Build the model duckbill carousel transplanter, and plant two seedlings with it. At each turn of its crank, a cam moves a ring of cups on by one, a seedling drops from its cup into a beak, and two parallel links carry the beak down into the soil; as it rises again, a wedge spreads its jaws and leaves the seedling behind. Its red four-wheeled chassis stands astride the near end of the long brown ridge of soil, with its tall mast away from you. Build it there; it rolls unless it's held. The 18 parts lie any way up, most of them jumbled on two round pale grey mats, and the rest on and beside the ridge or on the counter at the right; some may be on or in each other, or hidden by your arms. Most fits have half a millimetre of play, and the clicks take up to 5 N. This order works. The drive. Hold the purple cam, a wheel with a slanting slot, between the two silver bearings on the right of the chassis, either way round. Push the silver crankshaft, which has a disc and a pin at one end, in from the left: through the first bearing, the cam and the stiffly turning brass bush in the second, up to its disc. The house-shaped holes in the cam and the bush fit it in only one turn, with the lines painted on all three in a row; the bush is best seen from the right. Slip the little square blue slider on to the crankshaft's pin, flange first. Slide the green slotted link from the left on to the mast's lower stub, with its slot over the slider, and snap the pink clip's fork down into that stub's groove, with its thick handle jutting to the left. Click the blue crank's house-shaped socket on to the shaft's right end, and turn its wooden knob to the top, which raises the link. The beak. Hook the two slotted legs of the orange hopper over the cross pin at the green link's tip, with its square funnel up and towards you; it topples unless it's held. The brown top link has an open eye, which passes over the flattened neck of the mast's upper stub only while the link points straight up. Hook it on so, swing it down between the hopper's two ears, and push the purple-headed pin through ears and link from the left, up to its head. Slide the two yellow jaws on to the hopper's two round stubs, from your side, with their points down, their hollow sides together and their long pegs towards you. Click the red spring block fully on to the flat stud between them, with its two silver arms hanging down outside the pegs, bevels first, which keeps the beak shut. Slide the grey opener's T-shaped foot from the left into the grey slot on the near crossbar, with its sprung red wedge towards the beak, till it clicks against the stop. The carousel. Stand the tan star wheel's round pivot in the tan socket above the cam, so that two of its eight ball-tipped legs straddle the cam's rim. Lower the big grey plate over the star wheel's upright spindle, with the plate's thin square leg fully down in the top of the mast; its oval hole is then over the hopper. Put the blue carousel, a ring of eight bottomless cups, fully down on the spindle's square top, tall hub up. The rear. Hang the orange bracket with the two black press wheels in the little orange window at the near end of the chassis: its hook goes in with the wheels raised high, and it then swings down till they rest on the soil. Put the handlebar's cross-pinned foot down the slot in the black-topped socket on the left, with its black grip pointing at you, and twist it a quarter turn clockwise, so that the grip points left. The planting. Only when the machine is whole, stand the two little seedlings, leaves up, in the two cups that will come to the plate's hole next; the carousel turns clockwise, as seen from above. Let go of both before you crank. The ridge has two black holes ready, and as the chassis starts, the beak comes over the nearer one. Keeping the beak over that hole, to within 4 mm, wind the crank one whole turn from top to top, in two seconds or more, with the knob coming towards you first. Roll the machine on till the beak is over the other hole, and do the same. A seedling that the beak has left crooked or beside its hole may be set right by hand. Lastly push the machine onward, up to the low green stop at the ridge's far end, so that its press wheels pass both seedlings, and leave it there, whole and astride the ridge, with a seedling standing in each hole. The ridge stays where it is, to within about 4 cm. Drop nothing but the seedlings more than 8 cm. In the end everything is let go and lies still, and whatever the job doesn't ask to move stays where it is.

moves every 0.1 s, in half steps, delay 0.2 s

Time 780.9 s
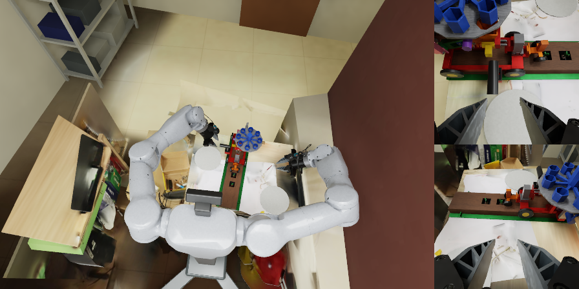C561 R580791381431571513517499599026e609706309 L503802417548587490480500402039e428735364

hold
hold
hold
hold
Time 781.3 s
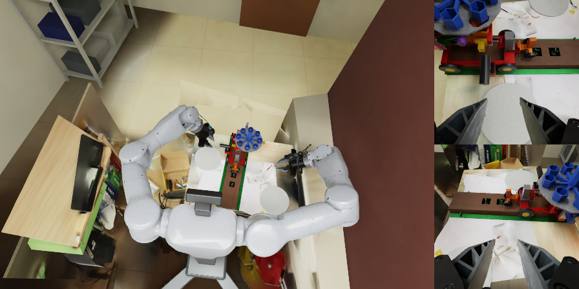C561 R580791381431571513517499599026e609706309 L499799415548587490480500402039e421734362

hold
hold
hold
hold
